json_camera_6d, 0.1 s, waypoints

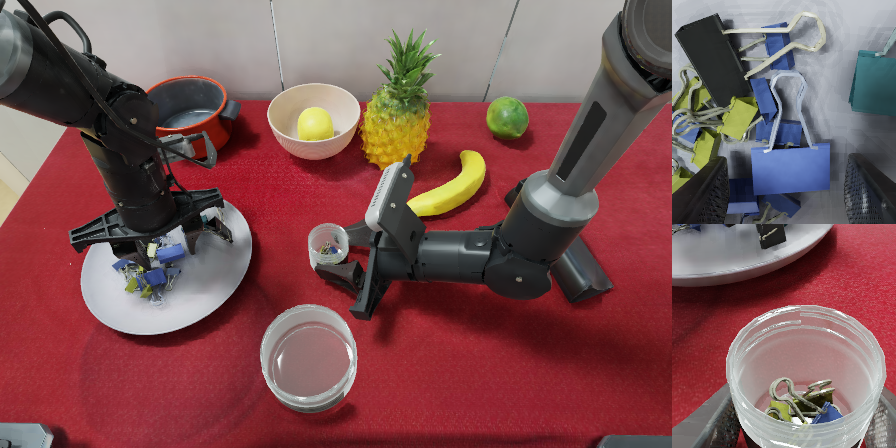R -4 39 507, -84 1 55, 35 -75 56, 51. L -221 38 504, -9 61 79, 88 -32 35, 49. Camera 458, -1 -59 -81
{"right": {"position": [-0.004, 0.039, 0.507], "rotation": [-0.416, -0.659, -0.627, 0.353, -0.752, 0.556], "gripper": 0.051}, "left": {"position": [-0.221, 0.038, 0.504], "rotation": [-0.469, -0.723, 0.507, 0.878, -0.323, 0.353], "gripper": 0.049}}

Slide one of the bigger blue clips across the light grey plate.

{"right": {"position": [-0.004, 0.039, 0.507], "rotation": [-0.416, -0.657, -0.628, 0.361, -0.754, 0.549], "gripper": 0.046}, "left": {"position": [-0.220, 0.038, 0.504], "rotation": [-0.467, -0.723, 0.510, 0.880, -0.320, 0.352], "gripper": 0.036}}
